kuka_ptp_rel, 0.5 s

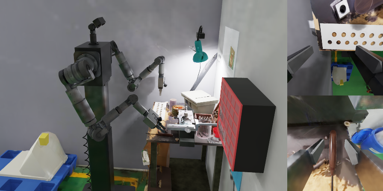R joints 114 -91 -123 -98 -17 80 37, 492 -149 54, 74 -6 -67, -9 -100 -1, 39. L joints -116 -87 106 -110 -13 135 -22, 449 422 120, -1 1 -100, 0 -100 -1, 80. Camera 516 -1714 871, -10 93 -34, 99 10 0

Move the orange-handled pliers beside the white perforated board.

R: PTP_REL {A1 -0.03, A2 -0.52, A3 0.26, A4 -2.22, A5 -0.25, A6 2.28, A7 -1.04}
R: GRIP(37.9)
